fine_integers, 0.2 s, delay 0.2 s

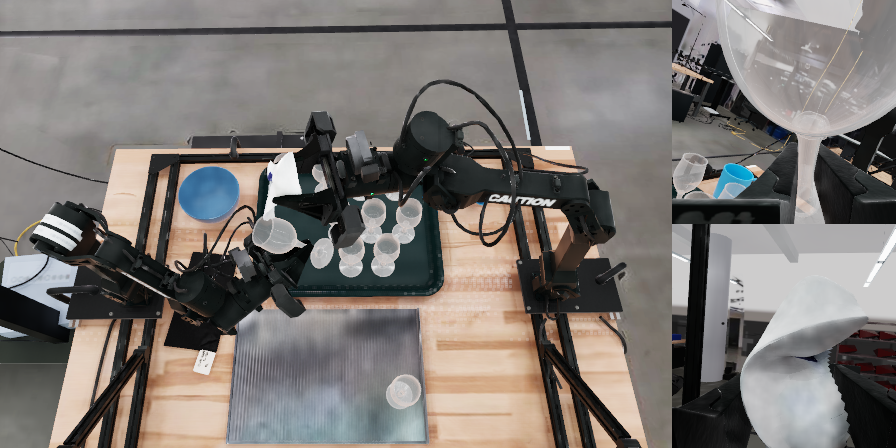R -12 82 541, -26 93 27, 97 25 8, 39. L -4 63 311, 57 -78 24, -79 -45 41, 8. Camera -302 4 1047, 42 1 -91, -1 -100 -1
-1202,8237,54109,-7978,-11409,-11686,3872,-438,6303,31093,14433,-3705,14691,782

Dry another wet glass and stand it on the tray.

-1250,8406,53758,-7998,-11470,-11583,3510,-452,6310,31096,14422,-3718,14685,0
